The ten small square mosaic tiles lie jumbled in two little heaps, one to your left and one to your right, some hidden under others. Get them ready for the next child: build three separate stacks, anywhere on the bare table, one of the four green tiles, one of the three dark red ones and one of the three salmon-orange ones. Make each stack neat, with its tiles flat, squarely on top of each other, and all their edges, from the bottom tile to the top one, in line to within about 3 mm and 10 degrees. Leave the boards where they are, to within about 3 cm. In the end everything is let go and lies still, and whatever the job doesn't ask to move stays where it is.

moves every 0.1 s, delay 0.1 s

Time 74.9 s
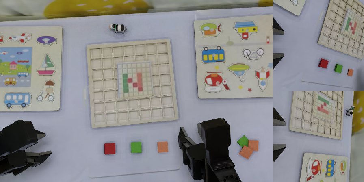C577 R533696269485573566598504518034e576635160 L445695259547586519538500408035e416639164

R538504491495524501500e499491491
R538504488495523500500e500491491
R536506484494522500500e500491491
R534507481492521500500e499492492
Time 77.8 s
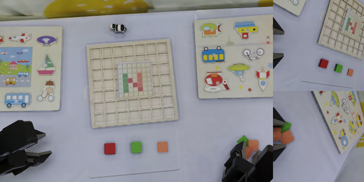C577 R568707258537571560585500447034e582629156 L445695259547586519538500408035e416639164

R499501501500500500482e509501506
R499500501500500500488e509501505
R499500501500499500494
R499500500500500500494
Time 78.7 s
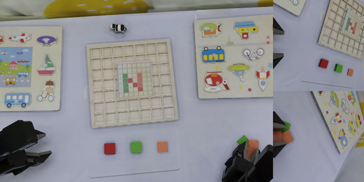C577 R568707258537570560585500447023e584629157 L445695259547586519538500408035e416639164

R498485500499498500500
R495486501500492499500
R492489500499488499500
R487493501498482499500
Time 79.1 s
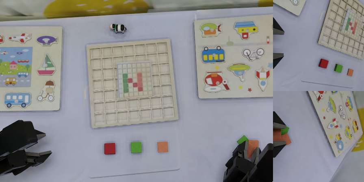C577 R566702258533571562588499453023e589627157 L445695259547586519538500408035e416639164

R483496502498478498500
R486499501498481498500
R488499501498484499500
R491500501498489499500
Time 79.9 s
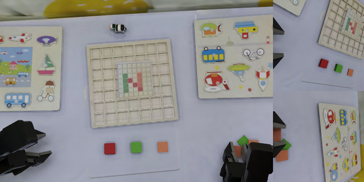C577 R558700259512573567599495487023e602622164 L445695259547586519538500408035e416639164

hold
R498499502e501500501
R496498504501497501500e500501501
R492497508503495501500e499502501
R489495512505494501500e498504502
R484495514505492502500e497505502
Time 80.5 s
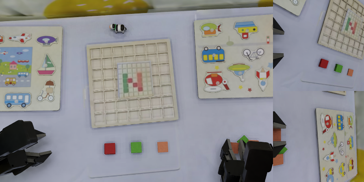C577 R555699261508571570600497493023e602622164 L445695259547586519538500408035e416639164

R481493516506489503500e497506502
R478492518507487503500e496507503
R476491518508486502500e496508504
R473490518508485502500e495509505
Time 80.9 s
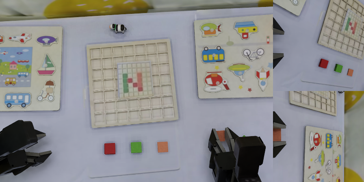C577 R546696268491564576599501511023e601625165 L445695259547586519538500408035e416639164

R470491515507483502500e494510505
R469491513507481501500e494510505
R469492511507480500500e494511506
R469493508506480499500e494511507
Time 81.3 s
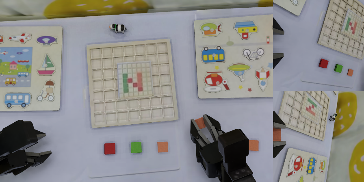C577 R533692274468555577593500538023e599629167 L445695259547586519538500408035e416639164

R470495504505479498500e493511507
R471497501505478497500e493511508
R474500499504478496500e493512509
R477502496502479495500e493512509
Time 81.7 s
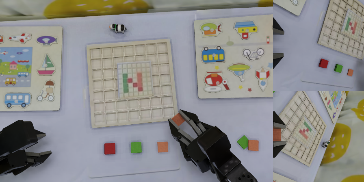C577 R520690275446551567575493566023e596633170 L445695259547586519538500408035e416639164

R481504494501480494500e492511509
R485507493500480493500e492511510
R489509492499481492500e492511510
R493510492498482491500e492511511
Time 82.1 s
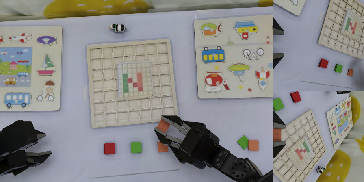C577 R512692271433557547549486586023e593638174 L445695259547586519538500408035e416639164

R497510491497483491500e493510511
R501510492496485490500e493510511
R504510492496486490500e493509510
R506508493495487491500e493508510
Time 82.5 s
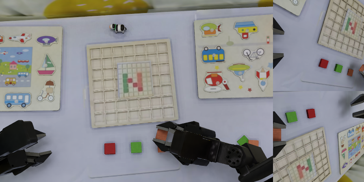C577 R512697266433569526523486596023e591642178 L445695259547586519538500408035e416639164

R509508494495489491500e494508510
R510507496496491491500e494507509
R510506495495493491500e494506508
R509504496495494492500e495506508
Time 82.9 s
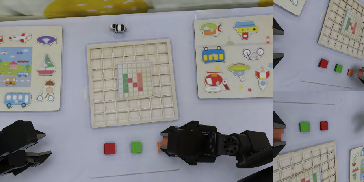C577 R516700262440580510505492600023e588644182 L445695259547586519538500408035e416639164

R508503497496495494500e496505507
R508502497496496495500e496504505
R507502498497497495500e496503505
R505501500498498497500e498503504
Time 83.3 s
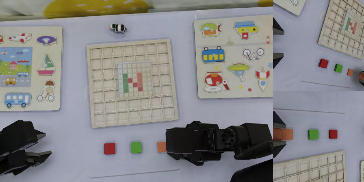C577 R520702260448585500497498600023e587646184 L445695259547586519538500408035e416639164

Re498502502
Re499501501
R501500501500500499490
R501500501500500499504
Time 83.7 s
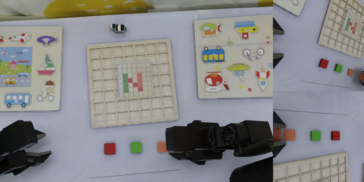C577 R521702260450586498496500600023e586647185 L445695259547586519538500408035e416639164

hold
hold
hold
R492502500500500500490
R484503499
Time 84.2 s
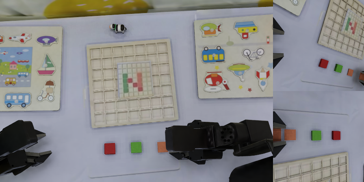C577 R520702260450587498496500600023e586647185 L445695259547586519538500408035e416639164

R480506498500499501504
R481508499
R488509500
R493509500
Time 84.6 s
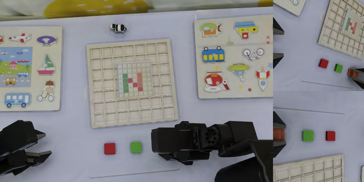C577 R514704260450587497495500600023e582649187 L445695259547586519538500408035e416639164

R498506500
R498503500
R499502500
R499502500e505500504
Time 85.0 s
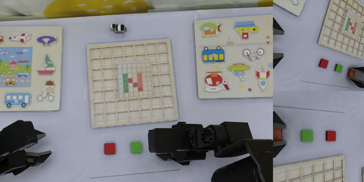C577 R513707260450587497495500600023e582649187 L445695259547586519538500408035e416639164

Re505499504
hold
hold
hold
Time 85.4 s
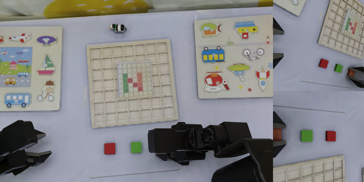C577 R513707260450586497495500600023e583649188 L445695259547586519538500408035e416639164

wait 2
R500501500500500500514
R500500500500500500512
R500499500500500500508
hold
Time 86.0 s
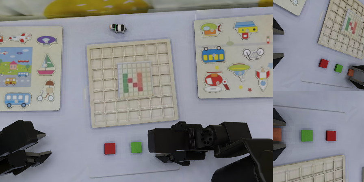C577 R513707260450586497495500600034e583649188 L445695259547586519538500408035e416639164

R499494500
R499490500
R499485500
R500482500
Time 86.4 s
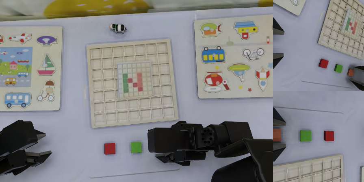C577 R513704259450586497495500600034e583649188 L445695259547586519538500408035e416639164

R500488500
R500496500
hold
hold
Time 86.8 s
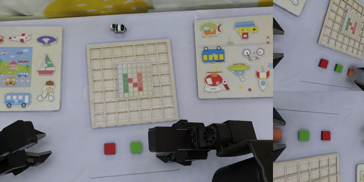C577 R513701260450586498495500600034e583649188 L445695259547586519538500408035e416639164

R502500501e499500500
R509501506e499500499
R519501511500501500500e498500497
R529502515500502499500e497500495
R539503516500503499500e496499493
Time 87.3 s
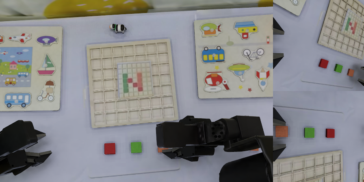C577 R516701262450586498494500600034e583649187 L445695259547586519538500408035e416639164

R548503516500504499500e496498491
R556503512500504498500e496498490
R561502507500504498500e496497489
R564502501500505497500e496496488
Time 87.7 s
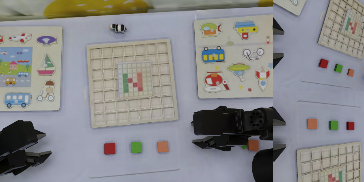C577 R538701268451587499497499600034e581648184 L445695259547586519538500408035e416639164

R565502495500505496500e497496487
R562501489499504496500e497496488
R556500486499504497500e497496489
R547499485499504497500e497496490
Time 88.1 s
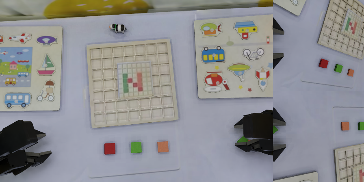C577 R563701265456590501502499600034e580647179 L445695259547586519538500408035e416639164

R536500486499503497500e497497492
R521500491e498498495
R508500496e498499497
R501501498
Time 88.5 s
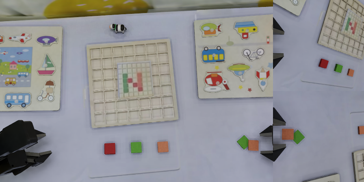C577 R575701261459591502505500600034e580646177 L445695259547586519538500408035e416639164

R499501499
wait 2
R493503499502501504500
R487504499504501508500
R486509498504500509500e513491491
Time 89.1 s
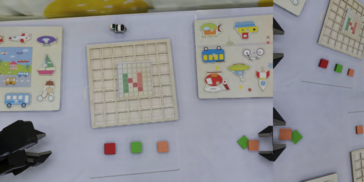C577 R573701261455589504505498600034e579645176 L445695259547586519538500408035e416639164

R487512499504500509500e520488492
R492514495501499505500
R496513496
R498509499e516492499
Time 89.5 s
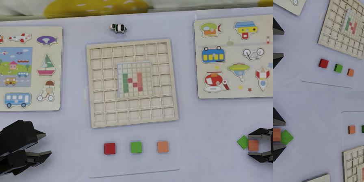C577 R569706260446584508506494600034e584643174 L445695259547586519538500408035e416639164

R499506500e519491499
R501504497
R500502499
R500501500501500501482
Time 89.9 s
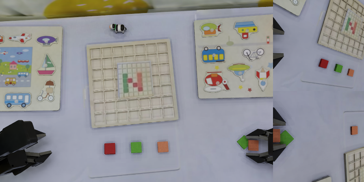C577 R568708260446584508506494600034e588641174 L445695259547586519538500408035e416639164

R499501500501500501482
R500501500500500500488e507496499
R501501500500500500494e507496500
R501501499500500499494
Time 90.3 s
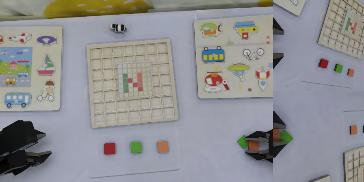C577 R568708261445583509506493600023e589640174 L445695259547586519538500408035e416639164

R501501499499500499494
R500501499499500500504
hold
R500498499
